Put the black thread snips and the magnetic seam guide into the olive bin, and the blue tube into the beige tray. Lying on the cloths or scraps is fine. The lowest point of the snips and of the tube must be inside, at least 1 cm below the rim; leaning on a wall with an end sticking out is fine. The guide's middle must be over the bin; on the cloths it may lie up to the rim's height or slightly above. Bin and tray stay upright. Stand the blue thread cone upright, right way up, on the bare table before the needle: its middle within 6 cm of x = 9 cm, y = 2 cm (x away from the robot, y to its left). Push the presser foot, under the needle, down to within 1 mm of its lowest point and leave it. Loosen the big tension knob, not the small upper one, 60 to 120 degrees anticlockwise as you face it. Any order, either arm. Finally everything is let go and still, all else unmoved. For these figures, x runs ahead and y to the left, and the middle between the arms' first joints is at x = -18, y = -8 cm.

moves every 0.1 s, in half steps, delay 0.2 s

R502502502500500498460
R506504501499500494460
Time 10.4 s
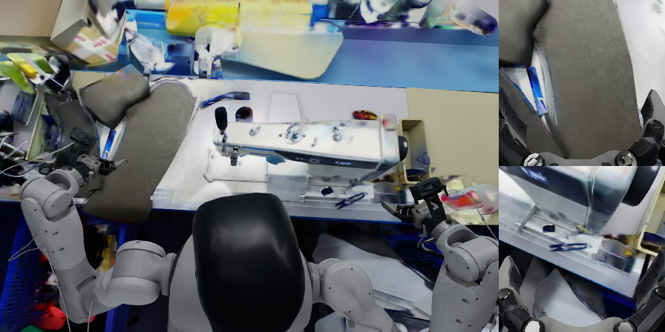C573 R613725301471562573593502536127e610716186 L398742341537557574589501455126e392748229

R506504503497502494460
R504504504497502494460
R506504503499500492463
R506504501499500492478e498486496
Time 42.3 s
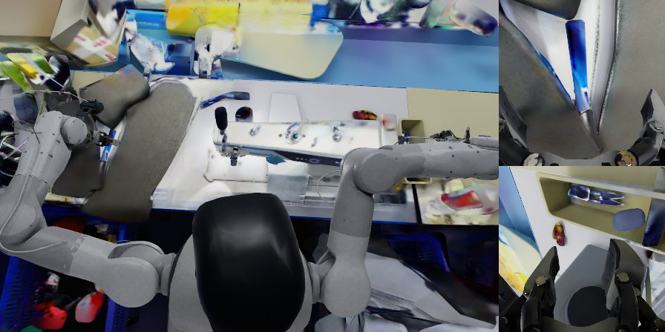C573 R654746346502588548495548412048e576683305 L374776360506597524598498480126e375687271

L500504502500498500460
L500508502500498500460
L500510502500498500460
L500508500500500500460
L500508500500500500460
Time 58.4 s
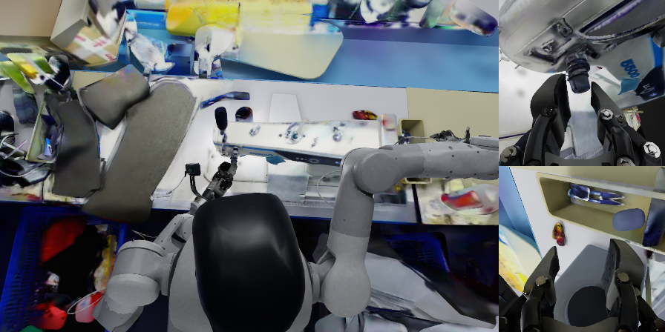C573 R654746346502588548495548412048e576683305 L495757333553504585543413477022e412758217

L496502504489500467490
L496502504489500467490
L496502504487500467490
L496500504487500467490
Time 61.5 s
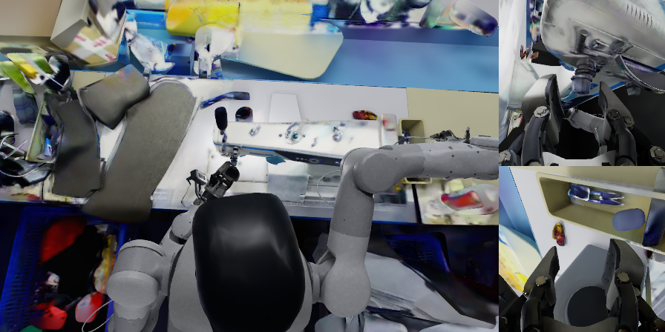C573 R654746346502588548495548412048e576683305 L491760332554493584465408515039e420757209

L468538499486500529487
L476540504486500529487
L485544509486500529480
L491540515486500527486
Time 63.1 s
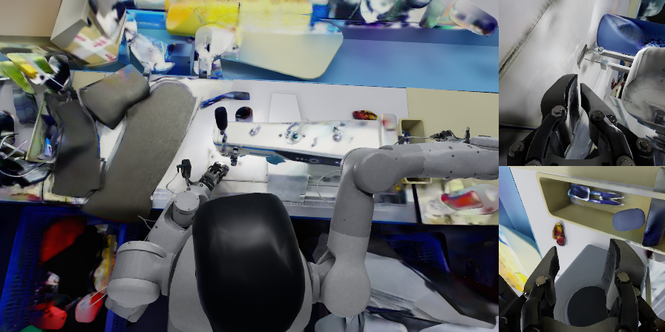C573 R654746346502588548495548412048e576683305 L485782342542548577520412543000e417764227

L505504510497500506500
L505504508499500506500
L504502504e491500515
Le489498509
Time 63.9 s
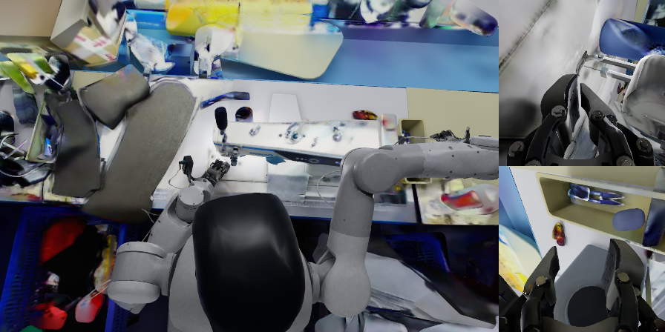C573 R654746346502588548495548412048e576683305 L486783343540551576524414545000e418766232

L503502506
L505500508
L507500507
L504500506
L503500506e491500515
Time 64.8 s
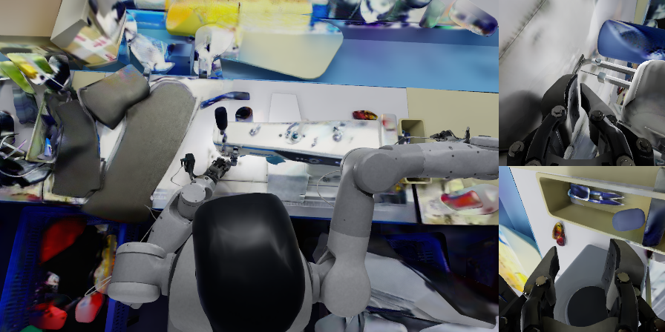C573 R654746346502588548495548412048e576683305 L488783346540551576524414545000e418766235

L500510502
L500510504
L500506502
L500506502e487496511
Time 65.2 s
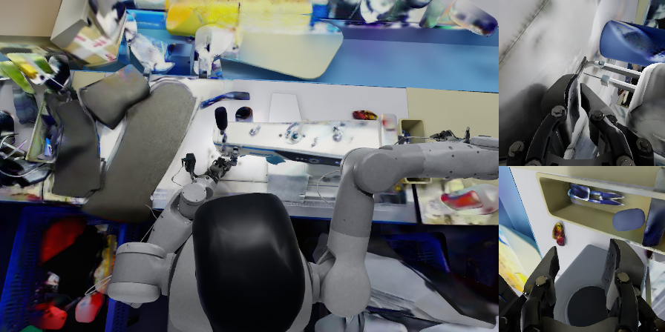C573 R654746346502588548495548412048e576683305 L488785347540551576524414545000e417766236

L500510504e485496513
L498510504
L498510502
L498510500
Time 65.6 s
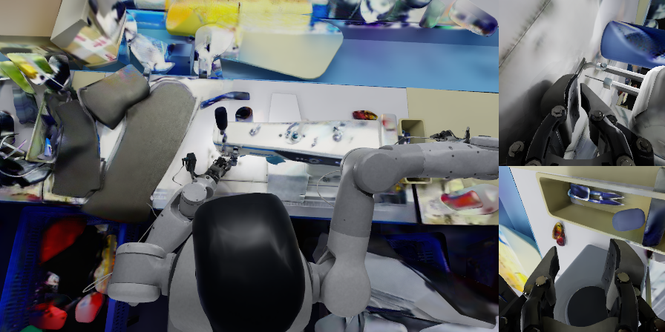C573 R654746346502588548495548412048e576683305 L488786347540551576523414545000e416766237

L498512500
L498514500
L498514500
L500500500500500500500
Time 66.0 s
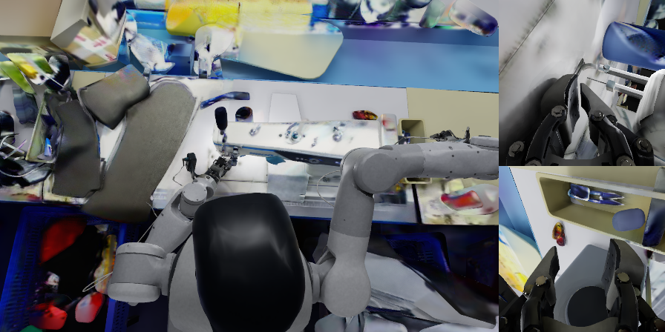C573 R654746346502588548495548412048e576683305 L488786348540550577523413544000e416766237

hold
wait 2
L488496499508512505500
L478492498519524510500
L466488503523526512500
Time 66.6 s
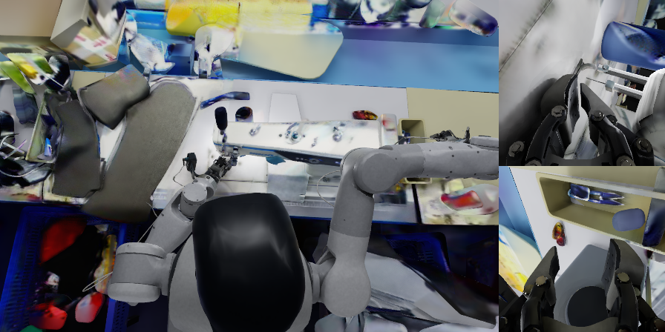C573 R654746346502588548495548412048e576683305 L488786347543549576525413542000e412764238

L468488505523526512500
L469488511523526514500
L471488515523528514500
L472486521523526512500
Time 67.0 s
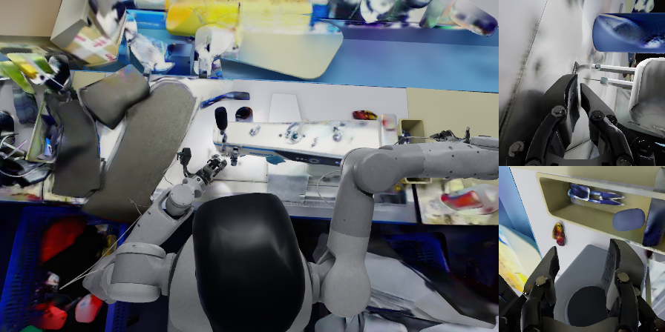C573 R654746346502588548495548412048e576683305 L482783348556539573540410517000e397756241

L474488522523526512500
L478486524523526512514
L478486528523526512508
L482486530523526512509
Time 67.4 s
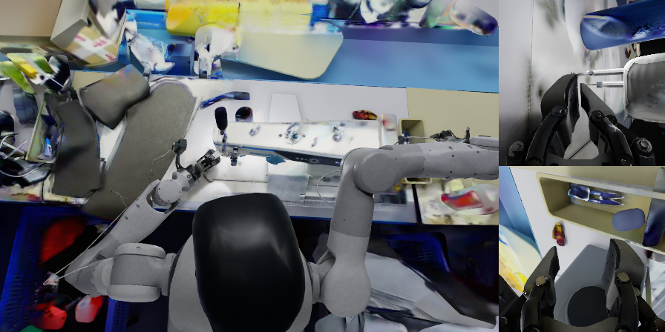C573 R654746346502588548495548412048e576683305 L479781352566533567547412496002e390750246

L485488531523526512500
L491488531523528512511
L491490531523526512508
L493488531523526512512
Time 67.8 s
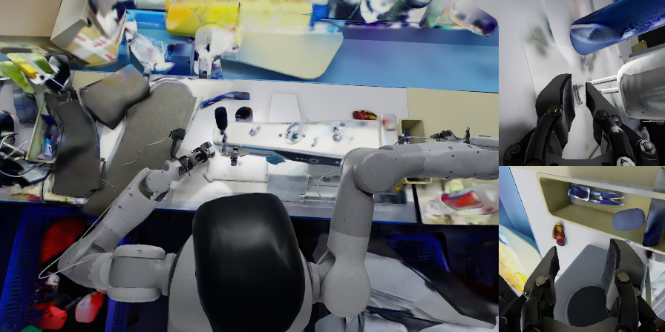C573 R654746346502588548495548412048e576683305 L477778357577528558551419471014e388746254

L495488531523526512508
L497486532523526512514
L501486532523526510511
L505484532523526510517
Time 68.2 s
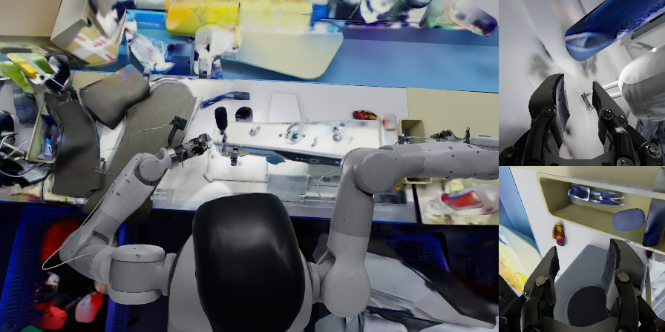C573 R654746346502588548495548412048e576683305 L476775363585526546550430448029e389745263

L505486532521526512512
L507484532523528512518
L509482531523528510513
L511482529523526510519
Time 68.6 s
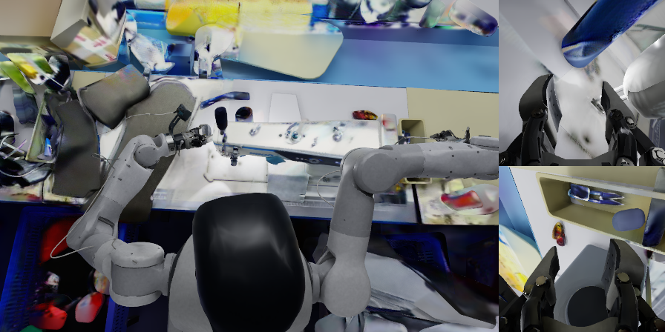C573 R654746346502588548495548412048e576683305 L477772369591527532542444428049e393745273

L512484527523526510513
L516482525523526510516
L518482525523526512510
L520480520523528512506
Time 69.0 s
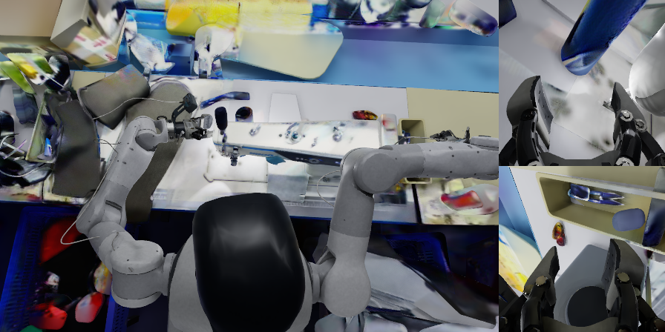C573 R654746346502588548495548412048e576683305 L481769374594530517528463412073e398740286

L524480518521524512500
L511494509513518509500
L506500503513522511500e501322578
L506504503519530516500e556298594
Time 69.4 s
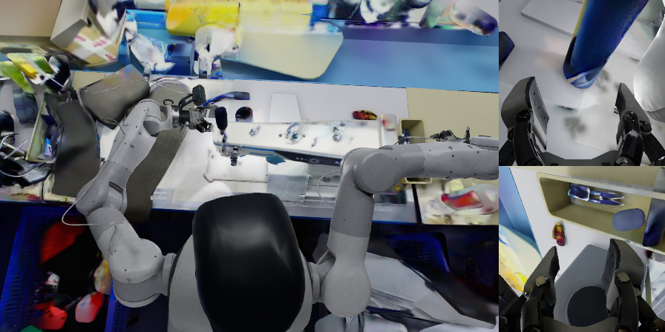C573 R654746346502588548495548412048e576683305 L486763377594532509518475405077e401728297

L504498506526536522500e615292601
L491486515534540527500e632316587
L470480523535534529500e614352562
L460474526530528527500e588390539
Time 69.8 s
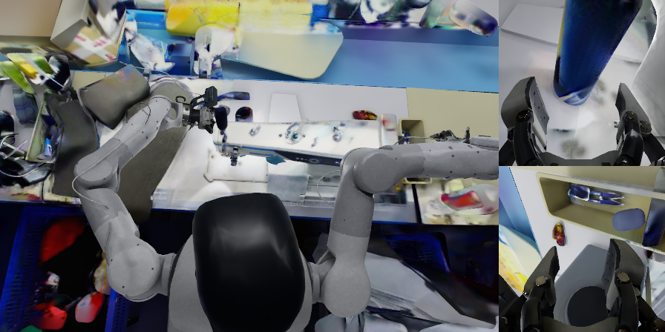C573 R654746346502588548495548412048e576683305 L495765374594534496502483401077e410705309

L468478523524520522500e560432521
L489490511513512513500
L504502498507510507500
L508496499506508503500
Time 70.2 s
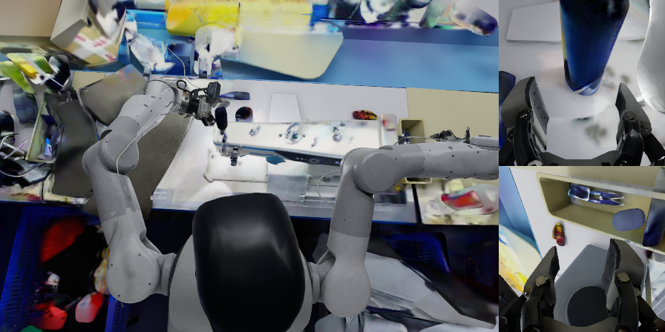C573 R654746346502588548495548412048e576683305 L491761377589545491491497400077e420693314

L506496499
L504496500e508492501
Le508492501
hold
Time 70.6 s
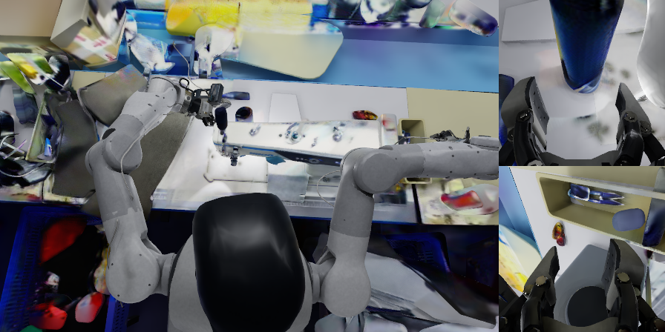C573 R654746346502588548495548412048e576683305 L493761377588546489488500401077e422693315

hold
hold
hold
L512502497
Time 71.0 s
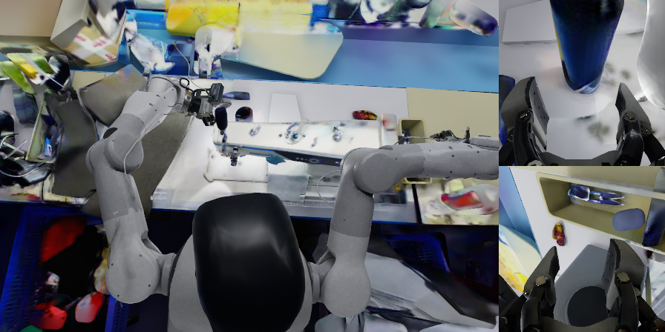C573 R654746346502588548495548412048e576683305 L493761377588547489488499401077e423692315

L524506496
L530508493
L530508495
L530508495
L530508493e527494506
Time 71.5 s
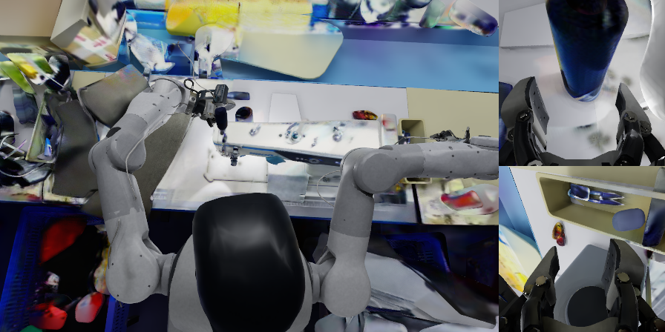C573 R654746346502588548495548412048e576683305 L498762376588547489488499401077e425692316

L528510494e529492506
L526512494
L526510496
L528510494
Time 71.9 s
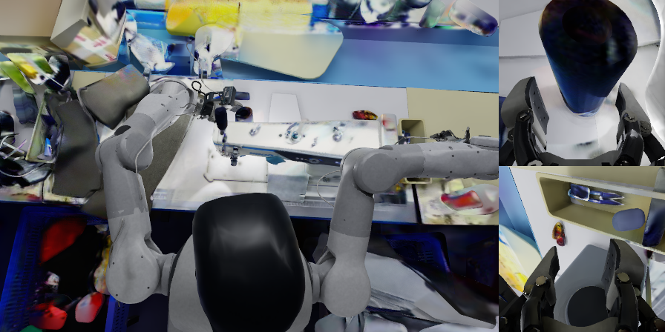C573 R654746346502588548495548412048e576683305 L504763375588546489488499401077e430691316

L516506495500500500460
L506504497500500500460
L500502502500500500460
L500500500500500500460
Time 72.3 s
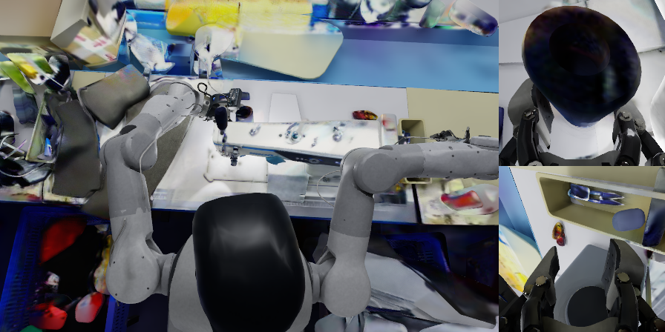C573 R654746346502588548495548412048e576683305 L507764375588546489488499401063e432692317

L500500500500500500460
L500502500500500500460
L476486504
L454470506
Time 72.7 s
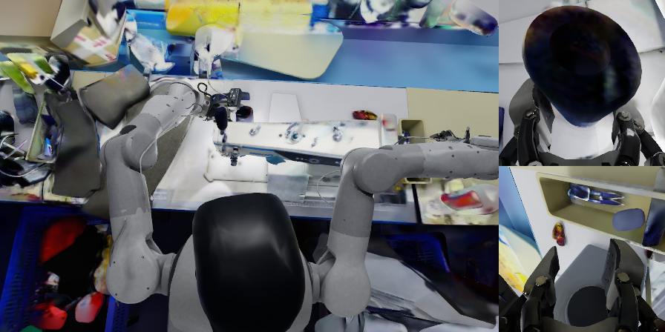C573 R654746346502588548495548412048e576683305 L507764375588546489488499401063e430691316

L432452508500494500490
L426444502502490500490
L419444491502484500490
L420444483500478500490
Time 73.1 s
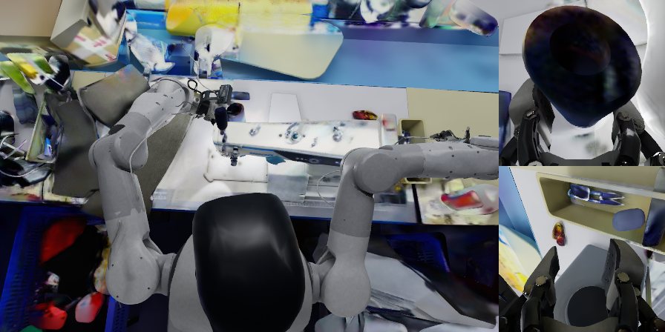C573 R654746346502588548495548412048e576683305 L493756375588547493492500400063e421683312

L422444477498476500490e437420445
L422444475500476498490e443428439
L420446475500476500490
L418446477500476500490
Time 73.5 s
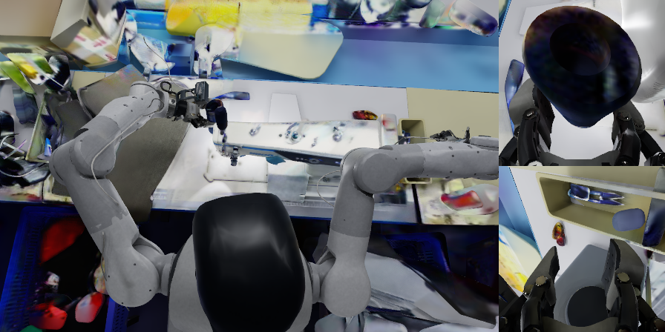C573 R654746346502588548495548412048e576683305 L479747372588547506507499400063e410671304

L455464488502486500490
L486486497
hold
hold
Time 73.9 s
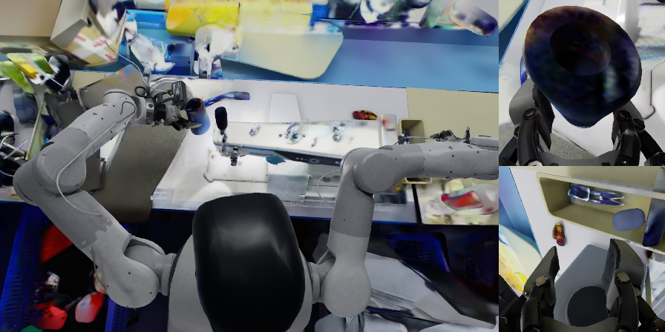C573 R654746346502588548495548412048e576683305 L469740369587547515518500402063e403664294

hold
L499508490498502500490e496502496
L496532458496504502490e481506488
L497558416494508504490e464512475
L504574379492512505490e451516464
